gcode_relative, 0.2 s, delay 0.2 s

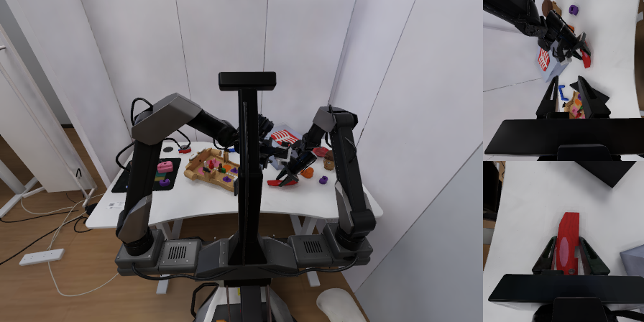R 322 -174 24, -8 63 -77, 100 9 -3, 39. L 227 -101 242, 56 -56 -61, -62 22 -76, 34. Camera -367 25 673, 79 -2 -61, -3 -100 0

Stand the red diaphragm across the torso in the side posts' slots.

T1 G91 G1 X-3.9 Y19.9 Z37.7 A0.7 B9.1 C-6.8 S27.0
T2 G91 G1 X-0.1 Y-0.6 Z0.4 A0.0 B0.0 C0.0 S28.2
